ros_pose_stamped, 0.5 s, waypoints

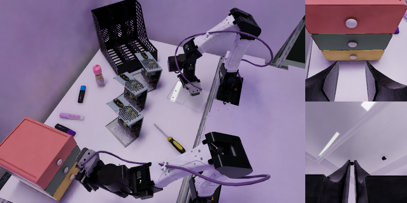R 204 -207 21, -11 13 -99, 78 63 -1, 5. L 404 421 201, 98 -7 -18, -7 -100 0, 38. Camera 84 595 942, 21 -57 -80, -94 -35 0
right_pose: {position: {x: 0.2036, y: -0.2068, z: 0.0214}, orientation: {x: -0.431, y: -0.898, z: -0.033, w: 0.079}}
right_gripper: {position: 0.0052}
left_pose: {position: {x: 0.4044, y: 0.4209, z: 0.2012}, orientation: {x: 0.768, y: -0.027, z: 0.639, w: 0.024}}
left_gripper: {position: 0.0381}

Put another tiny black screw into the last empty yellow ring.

right_pose: {position: {x: 0.2035, y: -0.2068, z: 0.0176}, orientation: {x: -0.435, y: -0.896, z: -0.035, w: 0.080}}
right_gripper: {position: 0.0000}
left_pose: {position: {x: 0.4047, y: 0.4208, z: 0.2008}, orientation: {x: 0.769, y: -0.023, z: 0.639, w: 0.022}}
left_gripper: {position: 0.0377}
